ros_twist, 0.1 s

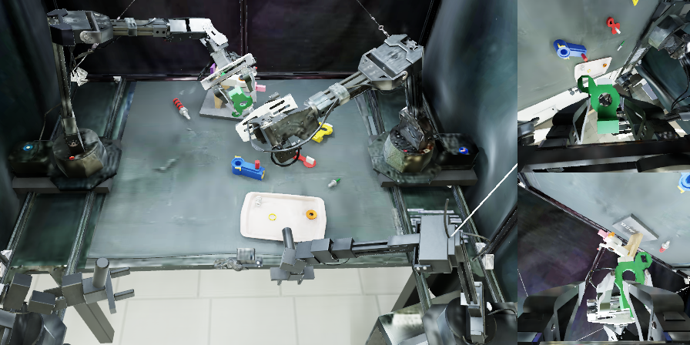R -19 -48 259, 89 5 -45, -25 87 -42, 46. L 39 4 228, -59 -47 -66, 15 -86 49, 52. Camera -883 -16 1017, 65 -2 -76, -2 -100 0

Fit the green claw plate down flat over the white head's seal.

right_twist: {linear: {x: 0.006, y: -0.072, z: 0.032}, angular: {x: 0.16, y: 0.04, z: -0.27}}
right_gripper: {position: 0.028}
left_twist: {linear: {x: 0.076, y: -0.003, z: -0.007}, angular: {x: -0.31, y: -0.50, z: -0.41}}
left_gripper: {position: 0.012}
